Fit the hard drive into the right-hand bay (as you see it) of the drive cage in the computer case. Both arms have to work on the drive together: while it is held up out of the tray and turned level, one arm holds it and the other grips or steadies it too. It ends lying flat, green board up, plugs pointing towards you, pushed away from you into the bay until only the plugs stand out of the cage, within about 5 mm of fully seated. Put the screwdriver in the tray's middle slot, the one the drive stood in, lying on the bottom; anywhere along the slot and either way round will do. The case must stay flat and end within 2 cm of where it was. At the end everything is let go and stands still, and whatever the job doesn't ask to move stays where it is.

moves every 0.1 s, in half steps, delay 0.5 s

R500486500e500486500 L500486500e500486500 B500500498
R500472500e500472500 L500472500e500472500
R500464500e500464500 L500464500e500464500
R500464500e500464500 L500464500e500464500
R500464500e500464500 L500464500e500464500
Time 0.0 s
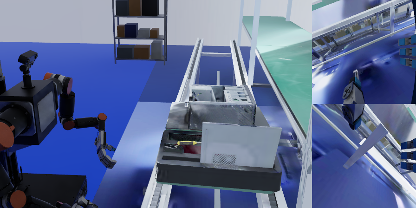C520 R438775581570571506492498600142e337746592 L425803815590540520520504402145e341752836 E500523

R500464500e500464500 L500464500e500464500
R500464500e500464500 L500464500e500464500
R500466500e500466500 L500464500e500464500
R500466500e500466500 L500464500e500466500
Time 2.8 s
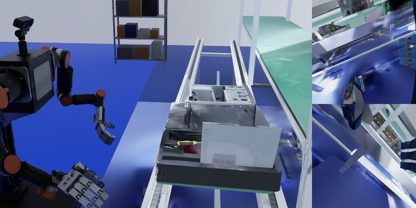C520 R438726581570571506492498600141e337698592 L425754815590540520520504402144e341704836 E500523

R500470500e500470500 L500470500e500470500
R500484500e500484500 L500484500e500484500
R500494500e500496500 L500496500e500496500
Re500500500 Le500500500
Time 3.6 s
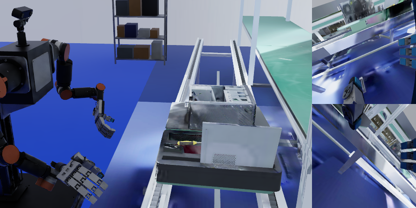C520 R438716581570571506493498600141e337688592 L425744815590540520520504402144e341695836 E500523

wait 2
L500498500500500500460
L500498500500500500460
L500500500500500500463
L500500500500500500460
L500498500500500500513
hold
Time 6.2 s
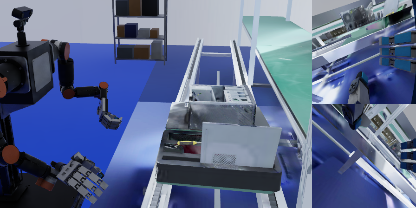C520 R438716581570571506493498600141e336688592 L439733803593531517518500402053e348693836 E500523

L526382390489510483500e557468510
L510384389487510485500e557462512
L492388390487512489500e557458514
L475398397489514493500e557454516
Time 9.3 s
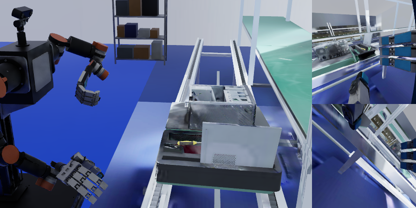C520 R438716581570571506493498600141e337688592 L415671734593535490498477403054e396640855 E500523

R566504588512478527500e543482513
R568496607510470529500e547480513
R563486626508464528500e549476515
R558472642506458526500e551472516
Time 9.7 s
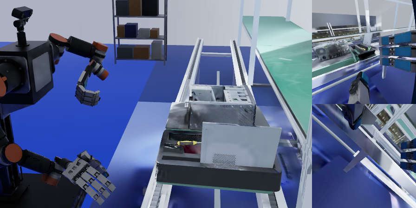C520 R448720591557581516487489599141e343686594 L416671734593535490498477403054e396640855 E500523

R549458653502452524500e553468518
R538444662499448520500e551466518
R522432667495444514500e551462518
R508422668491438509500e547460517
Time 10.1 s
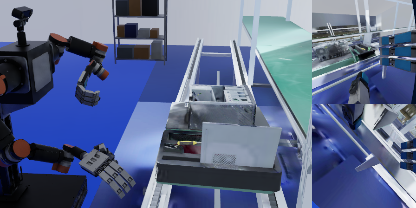C520 R462719615530590532467478592141e352681597 L416671734593535490498477403054e396640855 E500523

R495414661488436505500e545460517
R481410652486438499500e541460519
R470410640485440493500e537460517
R463412627485444489500e535460516
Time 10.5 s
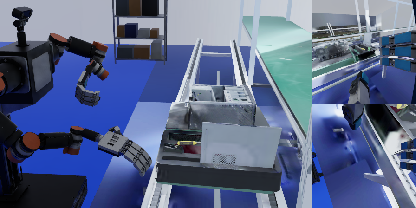C520 R468710646505593536441473576141e362675600 L416671734593535490498477403054e396640855 E500523

R458418611485450485500e531462514
R457426595487454485500e525466512
R459438577489460487500e521472511
R464450561491470487500e515476509
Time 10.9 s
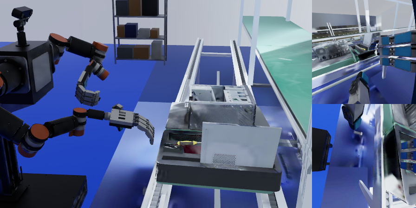C520 R463690682489597521409482538141e371666604 L415671734593535490498477403054e396640855 E500523

R473464542493478490500e510482505
R484478523498486494500e506490502
R495490508e502496500
hold
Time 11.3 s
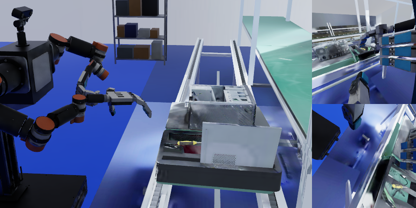C520 R455677700494599510401493510141e376660606 L415671734593535490498477403054e396640855 E500523

hold
hold
hold
B505502496
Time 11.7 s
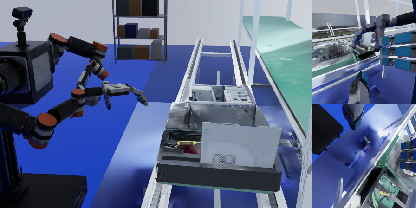C520 R451672706498600507400498500141e378657607 L415671734593535490498477403054e396640855 E500523

B509504492
B514506489
B518507487
B519508486
B520508485
B520509485
B520509485
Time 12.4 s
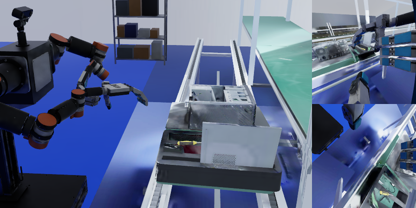C520 R452672705498600507400498501141e379657607 L417671734593535489497477403054e400640855 E500523

B519509485
B519509484
B519509484
B519509484
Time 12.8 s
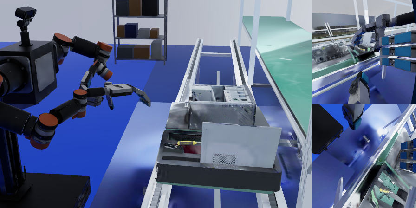C520 R457672702498600507400498503141e380657606 L422671732593535486494477403054e407640854 E500523

B520509484
B520509484
B520509484
B520509485
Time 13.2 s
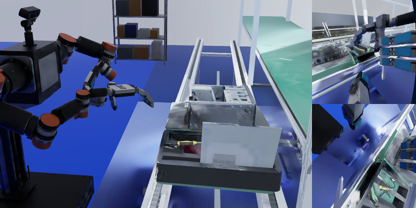C520 R461672700499600507400498506141e382657606 L427671731592535484492477403054e416640852 E500523

B519508485
B519508485
B519508485
B519509484
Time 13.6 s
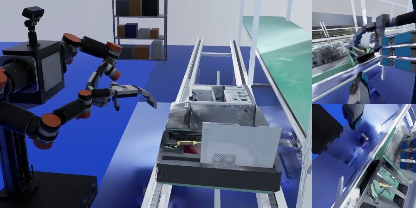C520 R465672697499600507400498509141e384657605 L433671729592535481489477403054e424640851 E500523

B519509484
B519509484
B520509484
B520509484
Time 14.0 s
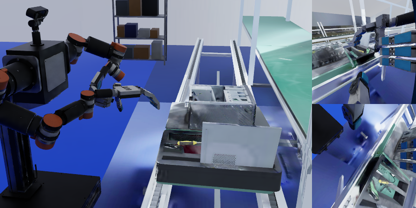C520 R469672694499600507401498511141e386657605 L438671727591535479487477404054e432640849 E500523

B520509484
B520509484
B519509485
B519509485
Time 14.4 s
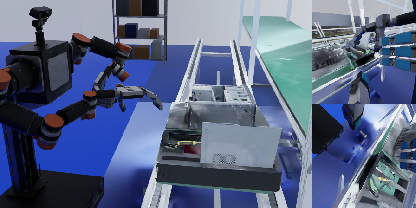C520 R473672692499600507401498514141e387657604 L442671725591535477484477404054e440640847 E500523

B519509485
B519509484
B519509484
B519509484
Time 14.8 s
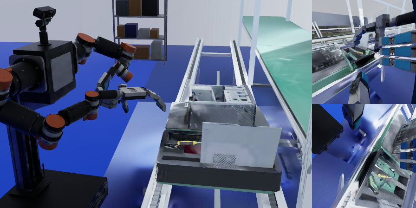C520 R478672688499600507401498517141e389657603 L448671722590535474481477405054e449640845 E500523

B519509484
B519509484
B519509484
B519509484
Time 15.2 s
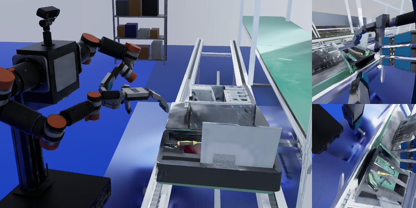C520 R481672685499600507402498519141e391657603 L452671720589535472479477405054e457640842 E500523

B519509484
B519509484
B520509485
B520509485
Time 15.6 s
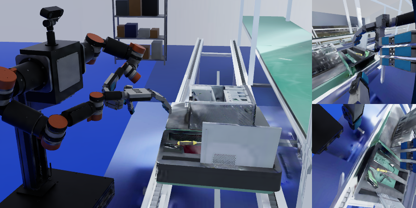C520 R485672682500600507402498522141e392657602 L457671718589535469476477406054e465640840 E500523

B520509485
B519509484
B519509484
B519509484
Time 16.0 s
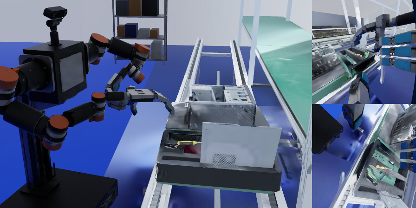C520 R489672679500600507403498524141e394657601 L462671715588535467474477406054e473640837 E500523

B519509484
B519509484
B519509484
B519509485
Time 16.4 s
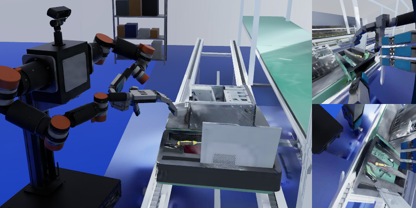C520 R492672676500600507404498527141e396657600 L466671713587535465472477407054e480640834 E500523

B519509485
B519509485
B519509484
B519509484
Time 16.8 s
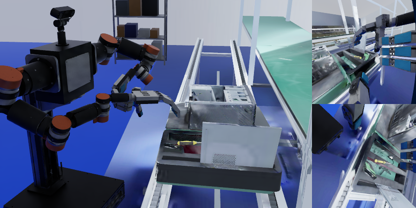C520 R496672672500600507405498530141e397657599 L471671710586535462469477408054e489640831 E500523

B519509484
B519509484
B519509484
B519510484
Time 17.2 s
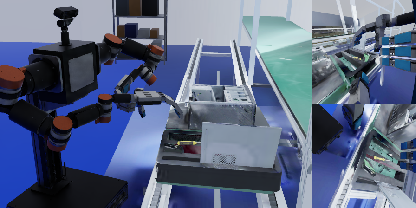C520 R499672669500600507405498532141e399657599 L475671707585535460467477409054e496640828 E500523

B519510484
B519510485
B519509485
B519509485
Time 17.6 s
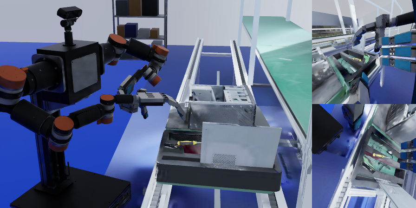C520 R503672665501600507406498534141e400657598 L480671704584535458464477410054e504640824 E500523

B519509484
B519509484
B519509484
B518509484
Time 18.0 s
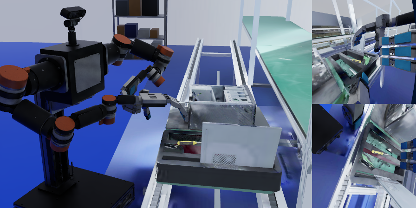C520 R506672661501600507407498537141e402657597 L484671701583535456462477411054e511640820 E500523

B518509485
B518509485
B519509484
B519509484
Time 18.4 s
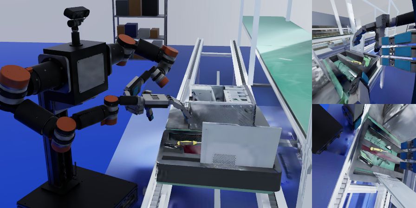C520 R509672657501600507408498539141e403657596 L488671698581535453459477412054e519640816 E500523

B519508484
B515506488
B510504492
B506503495
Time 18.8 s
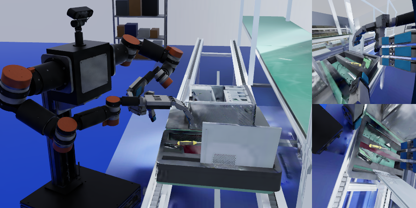C520 R512672654501600507409498542141e405657595 L492671695580535451457477413054e526640812 E500523

hold
hold
hold
hold
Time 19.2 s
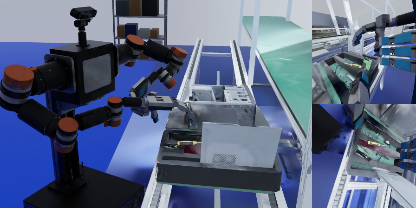C520 R515672650501600507410498544141e406657594 L496671692579535449455477414054e532640809 E500523

E629602
E629602
E587560
E525514
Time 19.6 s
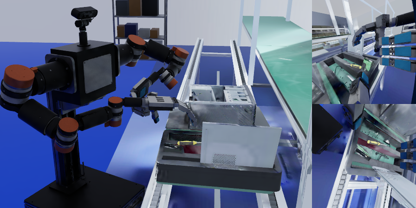C520 R515672650501600507410498544141e406657594 L497671691579535449455477414054e533640808 E508529

hold
hold
R502510496502504500500
R501522492506508497500
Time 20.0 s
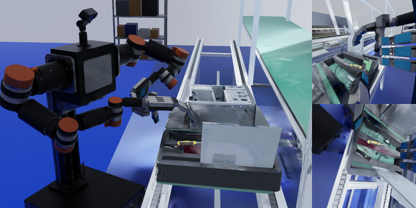C520 R515672650501600507410498544141e406657594 L497671691579535449455477414054e533640808 E523541

R501528490506510497500
R501528490506510499500
R501526492508508499500
R501522494506506499500
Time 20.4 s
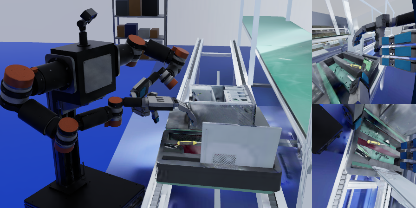C520 R516673649502600508411498546141e405659595 L497671691579535449455477414054e533640808 E526543

R501522492504508500500
R501524490506510497500
R501528490506508497500
R501528490506508499500e494506497
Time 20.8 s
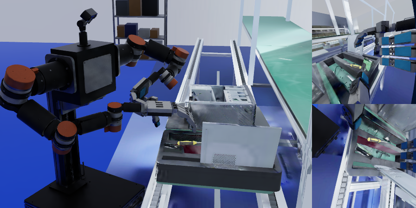C520 R516678647504599512414497551141e402664597 L497671691579535449455477414054e533640808 E526543

R501526490506510499500e496502494
R501522490502508498500
R501524494504506498500
R501526492504506500500
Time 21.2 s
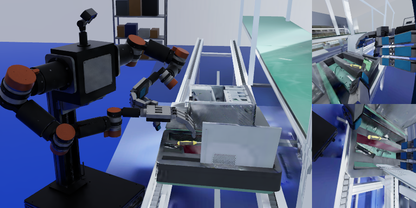C520 R516684645506598517418495557141e400667599 L497671691579535449455477414054e533640808 E526543

R501528492504506500500
R501526494504506498500e500498496
R499524494504506500500e501496494
R501518492
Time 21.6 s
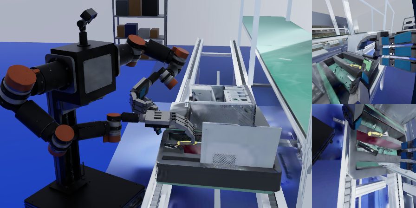C520 R517689643509598520422494562141e399669600 L497671691579535449455477414054e533640808 E526543

R500518496500502500496
R500518498
R500518500
R500516500502502500500
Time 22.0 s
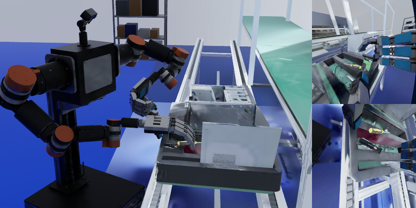C520 R517694642511597523424493565141e398670600 L497671691579535449455477414054e533640808 E526543

R500514500
R500512500e505490492
R500508500e507488489
R500508498
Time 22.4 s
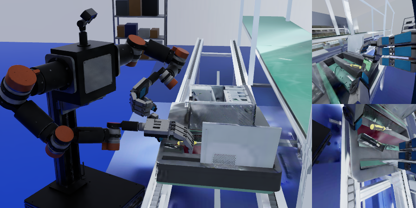C520 R517698641511597523425493566134e398670600 L497671691579535449455477414054e533640808 E526543

R500508498
R500508498
R500508500
R500508500
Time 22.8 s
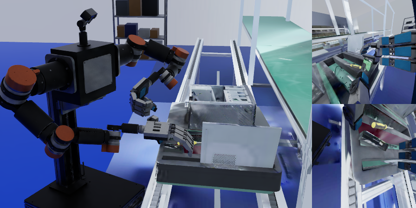C520 R517700641511597524425492566134e398669600 L497671691579535449455477414054e533640808 E526543

R500506500
R500506500
R498506502e505492494
R498504502e507490491
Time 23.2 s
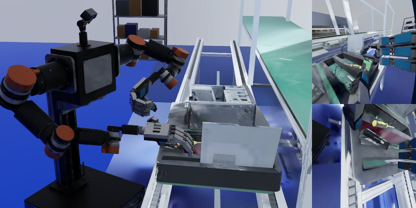C520 R517702641511597524425492566134e398669600 L497671691579535449455477414054e533640808 E526543

R500502498
R500504500
R500504500
R500504500
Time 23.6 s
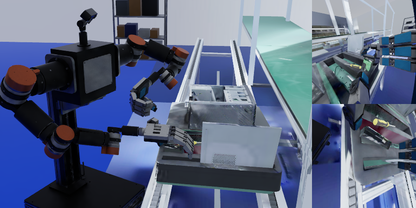C520 R517703641511596524425492566134e398669600 L497671691579535449455477414054e533640808 E526543

R500506500
R500506500
R500504500
R500504500
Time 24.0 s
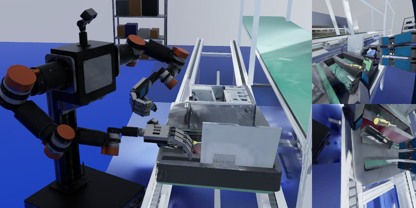C520 R517704641511597524425492566134e399668599 L497671691579535449455477414054e533640808 E526543

hold
R500500502500500500460
R500500502500500500460
R500500500500500500493
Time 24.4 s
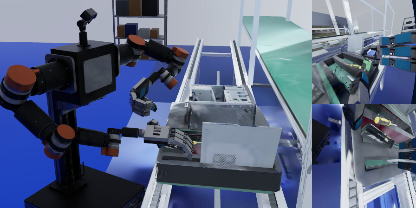C520 R517705641511597524425492566134e399668599 L497671691579535449455477414054e533640808 E526543

R500500500500500500484
hold
R500500500500500500506
hold
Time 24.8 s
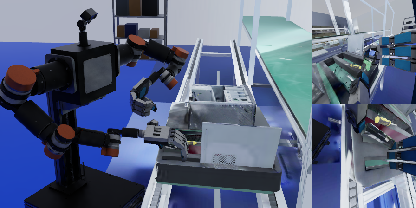C520 R517705641511597523425493566094e399668600 L497671691579535449455477414054e533640808 E526543

hold
hold
hold
hold
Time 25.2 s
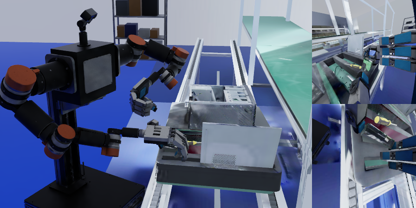C520 R518705641511597523425493566083e399668599 L497671691579535449455477414054e533640808 E526543

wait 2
R500488498
R502476496
R503472494502500500505
R503472494
R503472494
R504478496
R502476496 Le496514500
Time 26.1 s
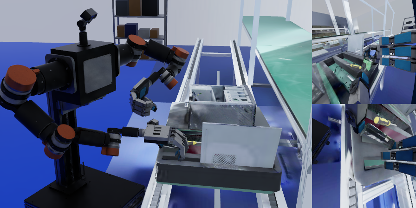C520 R518703640511597523425493566080e399668599 L497671691579535449455477414054e533640808 E526543

R500472496 Le494516501
R500470496
R502472496
R502472496
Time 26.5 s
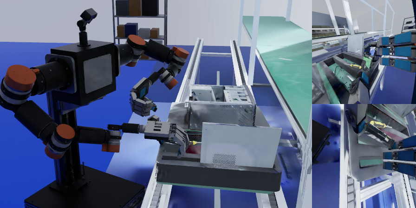C520 R518698639511597524425492566080e400666597 L497671691579535449455477414054e533640808 E526543

R502470496
R500470496
R500480498
R498480500498500500500
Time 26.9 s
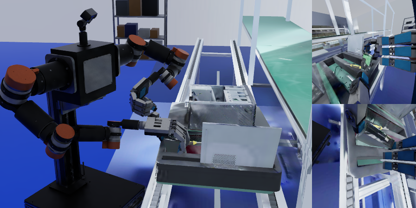C520 R518692638511597524425492566080e400665595 L497671691579535449455477414054e533642808 E526543

R494474501
R494470503500498500500 Le496512500
R494472503 Le496514500
R494470503500498500500
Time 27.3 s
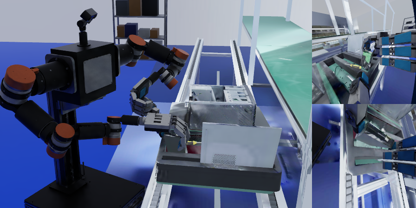C520 R518686637511597523425493566080e401664593 L497671691579535449455477414054e533642808 E526543

R494470503
R494472501498498500500
R496480500e496504502
R491484507498498500500e494510504 L494504495498498498500
